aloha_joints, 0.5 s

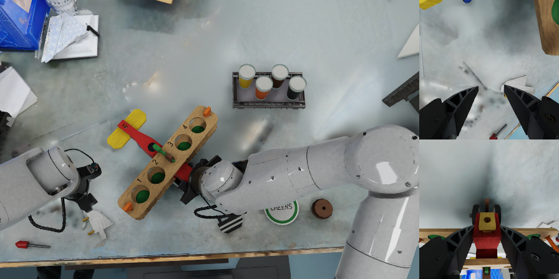R joints 24 -70 -44 -120 -51 -10 30, 357 55 100, 33 39 -86, -76 65 0, 40. L joints -58 -41 90 -117 -76 36 -20, 325 338 82, 5 2 -100, -84 -54 -5, 60. Camera 120 6 1026, 34 -2 -94, -5 -100 0
[-1.004, -0.713, 1.574, -2.034, -1.319, 0.628, -0.353, 0.67, 0.412, -1.228, -0.774, -2.102, -0.891, -0.171, 0.525, 0.45]

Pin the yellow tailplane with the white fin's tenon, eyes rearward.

[-1.015, -0.658, 1.735, -2.123, -1.128, 0.574, -0.350, 0.69, 0.412, -1.228, -0.774, -2.102, -0.891, -0.171, 0.525, 0.00]
